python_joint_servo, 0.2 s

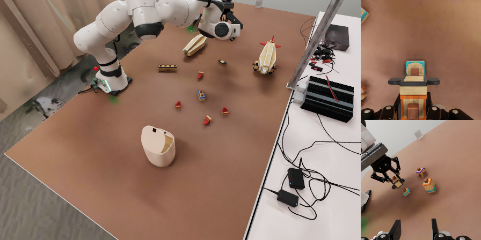R joints -4 56 59 -100 33 158 -69, 481 91 177, -16 86 -48, 87 -10 -48, 44. L joints -68 -14 63 -166 27 157 42, 326 443 68, -1 -6 -100, -96 -29 2, 32. Camera 861 -1146 848, -33 52 -78, 87 50 -3
right.servo_j([-0.078, 0.981, 1.022, -1.741, 0.576, 2.756, -1.201])
right.gripper.move(0.044)
left.servo_j([-1.194, -0.253, 1.098, -2.905, 0.480, 2.735, 0.738])
left.gripper.move(0.032)

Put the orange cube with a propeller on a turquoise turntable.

left.servo_j([-1.197, -0.253, 1.098, -2.901, 0.474, 2.733, 0.740])
left.gripper.move(0.000)
